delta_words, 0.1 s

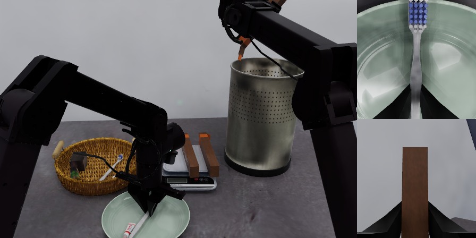R 246 90 888, 71 -1 71, 63 46 -63, 24. L -70 524 604, -3 100 -1, 89 2 -46, 9. Camera 545, 0 42 91, 100 0 0

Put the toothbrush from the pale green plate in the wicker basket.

R right 19 down 1 away 10 tipaway 1 cw 3 tipright 2 close 6 L left 1 up 7 near 1 tipaway 0 close 9
